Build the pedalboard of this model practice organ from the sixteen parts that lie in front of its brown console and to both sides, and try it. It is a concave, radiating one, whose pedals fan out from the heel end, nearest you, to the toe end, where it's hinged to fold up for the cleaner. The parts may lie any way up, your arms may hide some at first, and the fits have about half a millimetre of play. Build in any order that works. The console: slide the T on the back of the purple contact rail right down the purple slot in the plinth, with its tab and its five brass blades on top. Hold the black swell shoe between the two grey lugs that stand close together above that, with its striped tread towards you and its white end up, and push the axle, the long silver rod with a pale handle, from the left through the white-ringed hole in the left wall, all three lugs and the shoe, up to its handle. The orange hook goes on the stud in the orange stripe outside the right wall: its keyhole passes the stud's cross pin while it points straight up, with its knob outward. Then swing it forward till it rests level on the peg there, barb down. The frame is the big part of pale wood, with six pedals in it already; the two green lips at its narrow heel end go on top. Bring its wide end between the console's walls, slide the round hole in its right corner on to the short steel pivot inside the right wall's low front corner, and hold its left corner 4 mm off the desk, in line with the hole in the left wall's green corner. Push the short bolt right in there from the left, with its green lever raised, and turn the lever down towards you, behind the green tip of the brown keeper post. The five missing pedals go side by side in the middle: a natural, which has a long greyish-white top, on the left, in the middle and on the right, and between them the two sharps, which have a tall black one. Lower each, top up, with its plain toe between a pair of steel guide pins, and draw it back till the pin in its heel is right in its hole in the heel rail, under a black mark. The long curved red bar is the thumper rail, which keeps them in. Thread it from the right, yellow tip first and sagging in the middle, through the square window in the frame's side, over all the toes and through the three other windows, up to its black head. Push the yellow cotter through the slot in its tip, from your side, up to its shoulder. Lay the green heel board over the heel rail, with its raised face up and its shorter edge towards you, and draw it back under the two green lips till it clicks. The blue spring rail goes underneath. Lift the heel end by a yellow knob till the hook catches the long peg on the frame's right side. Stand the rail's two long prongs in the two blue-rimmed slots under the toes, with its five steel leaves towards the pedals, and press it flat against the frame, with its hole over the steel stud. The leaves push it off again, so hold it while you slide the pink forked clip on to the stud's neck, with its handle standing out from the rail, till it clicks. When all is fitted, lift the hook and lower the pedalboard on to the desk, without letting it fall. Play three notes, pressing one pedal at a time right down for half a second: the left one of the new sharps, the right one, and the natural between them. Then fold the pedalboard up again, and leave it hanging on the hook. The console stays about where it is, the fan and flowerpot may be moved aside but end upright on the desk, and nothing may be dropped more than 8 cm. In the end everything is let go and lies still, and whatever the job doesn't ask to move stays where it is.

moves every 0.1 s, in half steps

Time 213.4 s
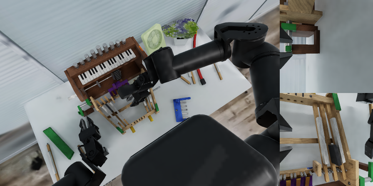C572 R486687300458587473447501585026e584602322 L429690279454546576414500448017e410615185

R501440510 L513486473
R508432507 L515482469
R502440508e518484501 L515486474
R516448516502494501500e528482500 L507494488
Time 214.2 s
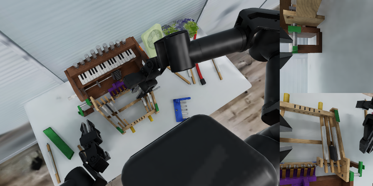C572 R496669306462588472440500580026e595592322 L432686274454546576414500448017e410613182

R558482535508486498500
R561486535508486498500
R562490533508484498500
R562492533507484499500
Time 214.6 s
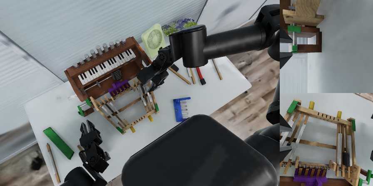C572 R508666313467590473431496572026e605588319 L432687274454547576414500448017e410613182

R562494533505486499500
R563496536506486497500
R562498537508486498500
R562500537508486498500e543502474
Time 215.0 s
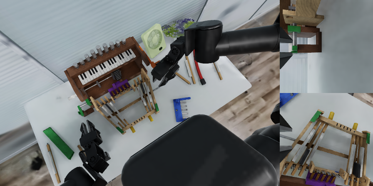C572 R521666320472592474423494563026e615586314 L432687274454547576414500448017e410613182

R564500537506486497500
R564502534506486497500
R563504536506486497500
R563504536506486497500
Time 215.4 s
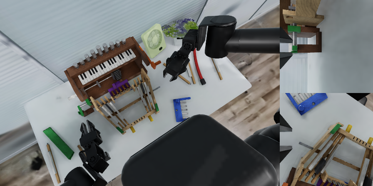C572 R534666326477594475415493553026e621586310 L432687274454547576414500448017e410613182

R563504538506486497500
R564506537506486497500
R564508537508486498500
R563508536508484498500
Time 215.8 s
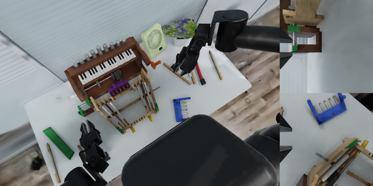C572 R547668334481596478409492542026e625585306 L432687274454547576414500448017e410613182

R563508536506484497500
R563508536506486497500
R565510535506486497500
R564510534506486497500
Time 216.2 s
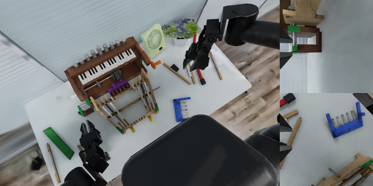C572 R559670341486597481405492530026e627585305 L432687274454547576414500448017e410613182

R563510536506486497500
R563512536506486497500
R564514534506486497500
R562514533506486497500
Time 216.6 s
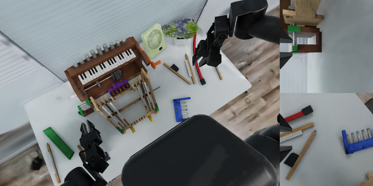C572 R572672348490598484402493518026e627585305 L432687274454547576414500448017e410613182

R562514533506486497500
R562516533506484497500
R559516534506484497500
R559516534506486497500
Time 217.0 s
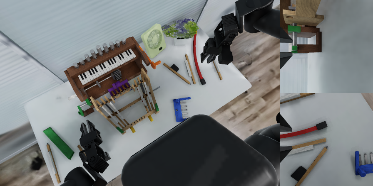C572 R585676354494599488400494506026e625586306 L432687274454547576414500448017e410613182

R559518534506486497500e489514507
R559518534506486497500e488516509
R556524527505486499500
R558524528506486497500
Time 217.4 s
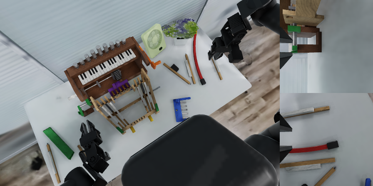C572 R598680361497600493400497494026e622588309 L432687274454547576414500448017e410613182

R554522531506486497500
R552524530506486497500
R530514517503494499500
R523516513503494499500
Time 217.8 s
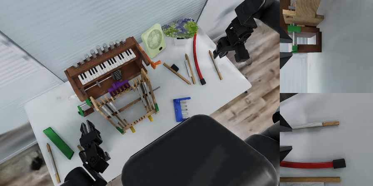C572 R606684366499600497401498487026e620589311 L432687274454547576414500448017e410613182

R530522517504492498500
R531522515502492497500
R517514507
R509514505
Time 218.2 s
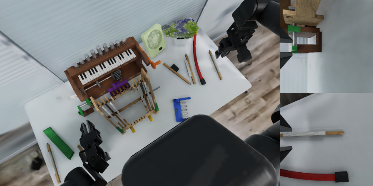C572 R611688369500600498402500481026e618590312 L432687274454547576414500448017e410613182

R510518506502498501500
R511518504
R511516501
R508514502501498498500
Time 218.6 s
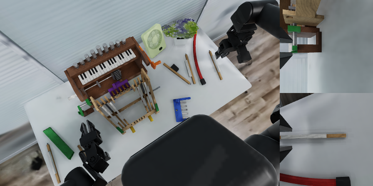C572 R613692370500600499402500480026e616591313 L432687274454547576414500448017e410613182

R508512502
R506512501
R505512503500498500500
R506508501
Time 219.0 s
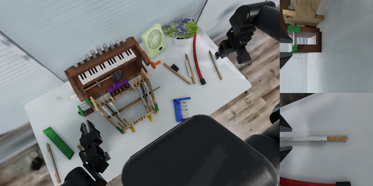C572 R614694370500600500402500479026e615592313 L432687274454547576414500448017e410613182

R504502500
R502500501
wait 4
R500520500
R498536499
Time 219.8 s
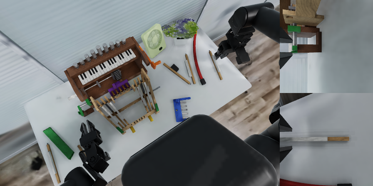C572 R614697371500600500402500479026e614593313 L432687274454547576414500448017e410613182

R501532494
R502526497
R501524498
R501522498
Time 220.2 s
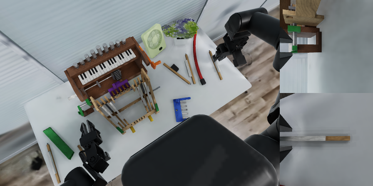C572 R614702371500600500402500479026e612596314 L432687274454547576414500448017e410613182

R502516497
R501514498
R501514498
R500514500
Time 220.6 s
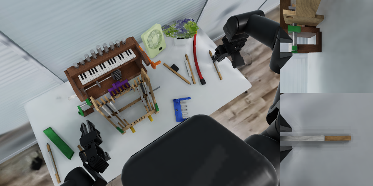C572 R614705370500600500402500479026e610598315 L432687274454547576414500448017e410613182

R501516498
R501514498
R501508498
hold
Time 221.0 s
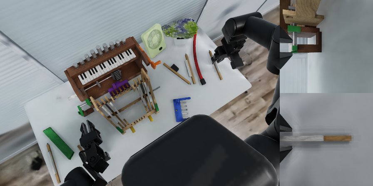C572 R614707370500600500402500479026e609600315 L432687274454547576414500448017e410613182

hold
hold
R500500500500498500473
R500500500500498500473
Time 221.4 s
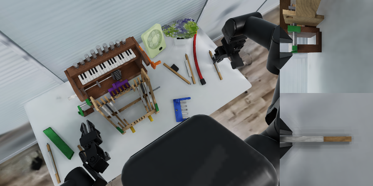C572 R614707370500600500402500478012e609600315 L432687274454547576414500448017e410613182

R500498500500500500486
R498498499500500500492
R498498499502500501492
R497500501502500501492
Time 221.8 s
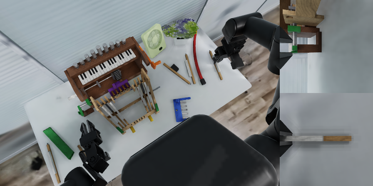C572 R614707370501600500402501478009e610599315 L432687274454547576414500448017e410613182

hold
hold
hold
R497474501 L501496470492498493510
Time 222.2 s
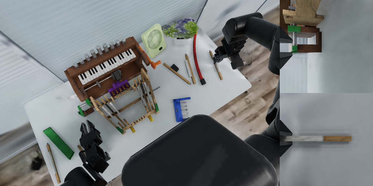C572 R615707370500600500402500478009e610599315 L432687274454547576414500448017e410613182

R497450501 L500494440482496487510
R505436487493516501492 L499492428480494486507
R511436469484530500491 L497488432480494486500
R507460483491520500492 L498494460489498491500
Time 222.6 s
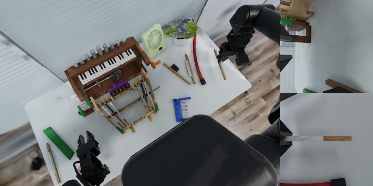C572 R616696366501600493401500490009e614594314 L432686259457562566417501445026e408604171

R504462481493520501492 L495492460490496494500
R500452463484530500491 L499496442482494487500
R500444459484534500492 L498494430480494486500
R493444459485534503492 L494494430480494486500
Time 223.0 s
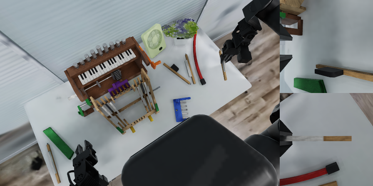C572 R614687360499599484400500508009e616592313 L432685249460572557418501442026e409597163

R490448453485534503492 L494502430478494485500
R487454451485532503492 L492502433480494486500
R483458444484532504492 L490518441482494487500
R477462448485532503492 L485532450483494490500
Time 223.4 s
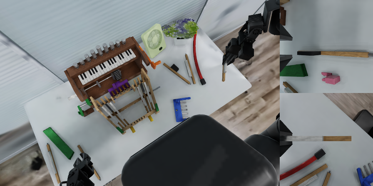C572 R610676349490596474407500536009e628588303 L432689233468585541421500439026e412589154

R468462447486530504492 L488522472491496495500
R462462449489528507492 L492506493
R459464451491528508492
R458466453492528507492
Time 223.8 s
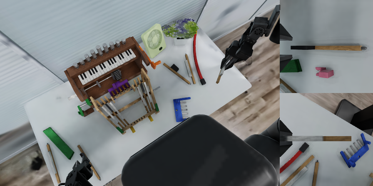C572 R602669339479593469418501557009e638582292 L431690231469586539422500438026e412588153

R452466454493526505492
R450466455494526506492
R449468457496526507492
R449470457496526507492
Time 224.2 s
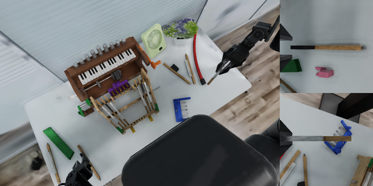C572 R593663332471591470429501571009e643577283 L430690231469586539422500438026e412588153

R446472458497526505492
R445474459497526505492e511468465
R442476460497526505492e508468470
R446482458496524502492
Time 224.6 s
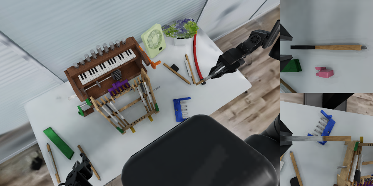C572 R580658323461589476448500585009e646572275 L430690231469586539422500438026e412588153

R440482459499524502492
R439482461499526502492
R438482463501524503492
R437484464502524501492
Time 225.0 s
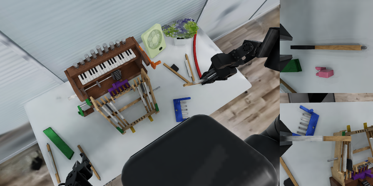C572 R567656316456588484467501594009e647570271 L430691231469586539422500438026e412588153

R435486465500524500492
R435486465502524501492
R433488469503522499492
R433490469501522498492e486514545
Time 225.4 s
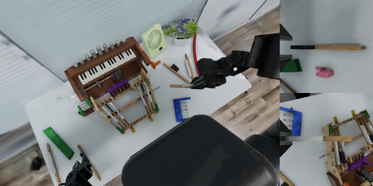C572 R554654309455589493487501599009e645572275 L430691231469586539422500438026e412588153

R429492471503522499492e478520563
R432496473502524497492
R430494474500524496492
R427494479503524495492
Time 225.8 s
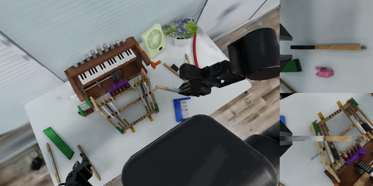C572 R541654303458591503508501600009e638578291 L430691231469586539422500438026e412588153

R428500484503524495492
R429504483499526495492
R429510480495528493492
R431516479496528491492
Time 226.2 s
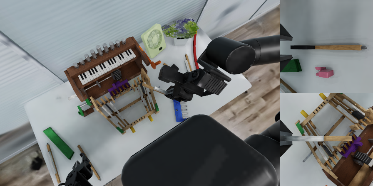C572 R527655301465593512530499596009e622586308 L430691231469586539422500438026e412588153

R432520482494528490492
R434524483493530489492
R435528488493532489492e409554538
R435530488491532488492e410552529
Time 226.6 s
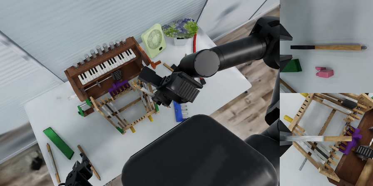C572 R513660299476596515551499586009e604596318 L430691231469586539422500438026e412588153

R438534492489534487492
R441536499489534487492
R447542504487534486492
R451544509486534488492e429506512
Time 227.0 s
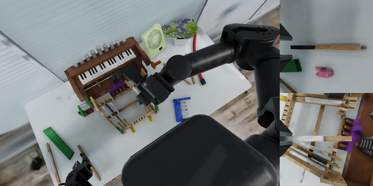C572 R502668299489599511572501570009e588604321 L430691231469586539422500438026e412588153

R457548515486534488492e437496510
R460546526489534487492
R468546528489532491492
R478542522490526494492
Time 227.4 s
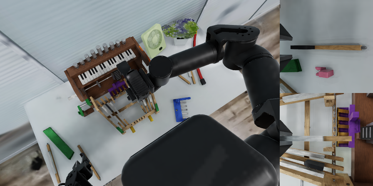C572 R494677303498600503586500552009e577605322 L430691231469586539422500438026e412588153

R485536519492520493492e472490505
R490520510495512497492e477476508
R498514512
R500520509
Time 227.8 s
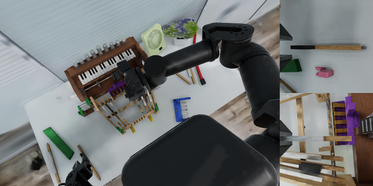C572 R492682305500600500589500545009e574603323 L430691231469586539422500438026e412588153

R501522503
R502518501e489490503
R502516501e488486505
R501512507
